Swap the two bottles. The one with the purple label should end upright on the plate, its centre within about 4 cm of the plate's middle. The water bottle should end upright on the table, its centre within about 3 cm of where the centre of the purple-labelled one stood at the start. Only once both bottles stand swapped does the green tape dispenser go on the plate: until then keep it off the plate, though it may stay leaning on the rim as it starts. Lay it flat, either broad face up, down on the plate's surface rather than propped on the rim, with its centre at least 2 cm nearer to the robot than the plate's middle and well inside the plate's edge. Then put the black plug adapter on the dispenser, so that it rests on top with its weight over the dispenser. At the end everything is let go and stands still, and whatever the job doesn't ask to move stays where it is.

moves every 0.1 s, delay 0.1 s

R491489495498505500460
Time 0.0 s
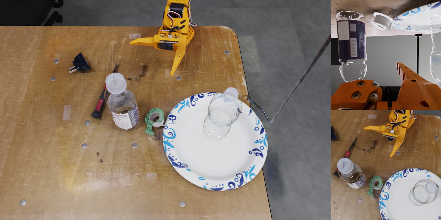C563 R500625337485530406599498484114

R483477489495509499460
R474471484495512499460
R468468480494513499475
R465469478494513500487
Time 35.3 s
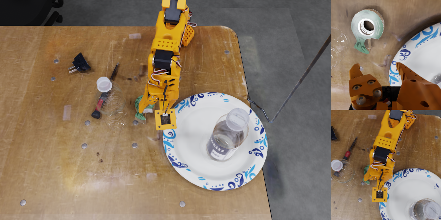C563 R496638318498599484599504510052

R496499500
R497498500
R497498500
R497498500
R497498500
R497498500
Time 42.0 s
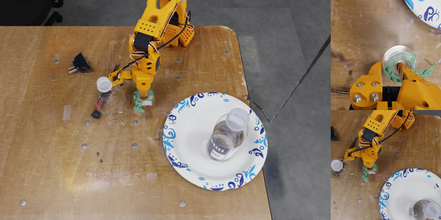C563 R487641335495599487505487401020

R500498499
hold
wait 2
R511499505498494501490
R522498511497489501490
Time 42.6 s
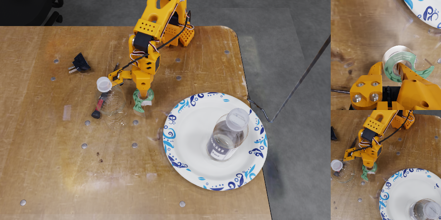C563 R487640336494599486505486401020

R530499516497485501490
R532499518496482501490
R529499513497481502490
R525499507498481501490
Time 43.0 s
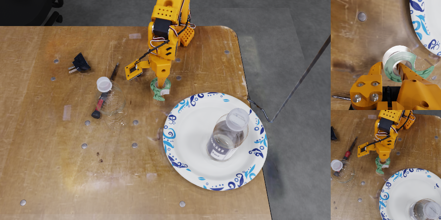C563 R498639342496598481523482404020

R521501500499481501490
R519502495500480502490
R518503490502481502490
R518504487504481502490
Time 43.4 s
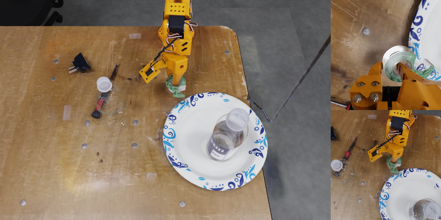C563 R506639341499598479546482413020

R518504483504481502490
R518504480504481502490
R520505480504481502490
R521506479504482502490
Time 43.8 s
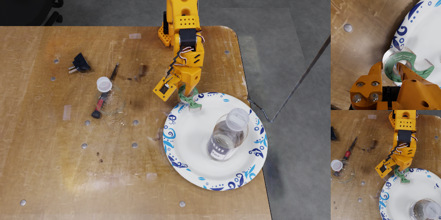C563 R513639333502598481567485427019

R522505481504482502490
R521505483503484502490
R515505489502488501490
R512508493502490501490
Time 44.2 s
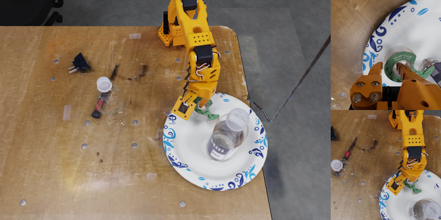C563 R520641325503599485581489442019

R512509494502491501490
R511509495503492501490
R509508496502493501490
R508507497501494501490
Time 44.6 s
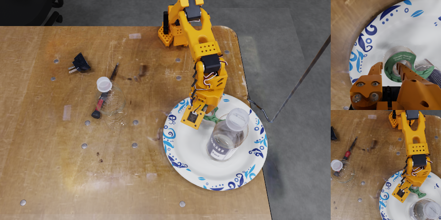C563 R523643322503599487586491449019

R506505500502496501490
R503506501502497501490
R503508501
R503510502
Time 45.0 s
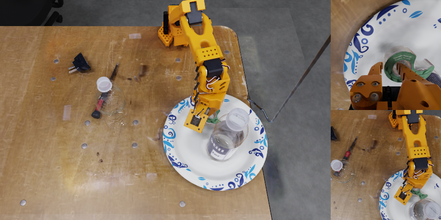C563 R524644321503599489587492452019

R502509502
R502507503
R502504502
R502503502
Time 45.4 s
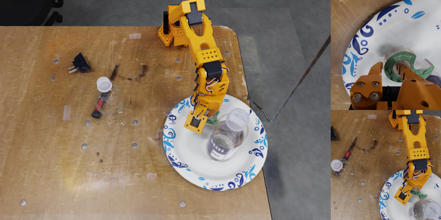C563 R524646321503599489587492452019

R503503502
R503503501
R502503501
R501502501
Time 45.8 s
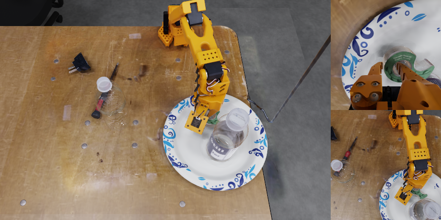C563 R525647322503599490588493453019

hold
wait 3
R500498499499500500517
R501496499498500499517
R503496498497499499514
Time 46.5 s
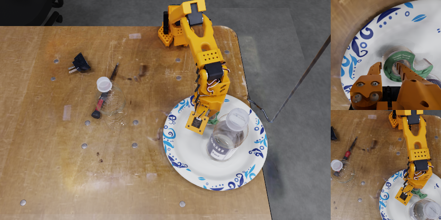C563 R525647322503599490588493453027

R505497497497499499500
R503494499
R501490500498500499500
R500484499496500499500
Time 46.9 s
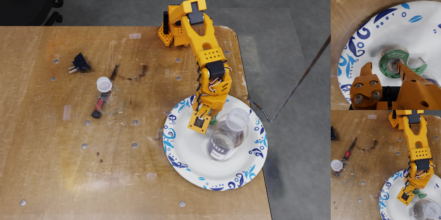C563 R526646321504599487589491455035

R500481499495500499500
R494475502494505498500
R487471505493509497500
R478482508494515497500
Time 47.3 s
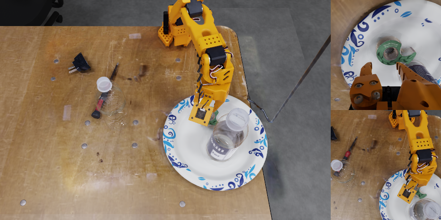C563 R526637321506597478588484455035

R470495509497521497500
R469500512498522497500
R470500514498521497500
R472501515499521497500
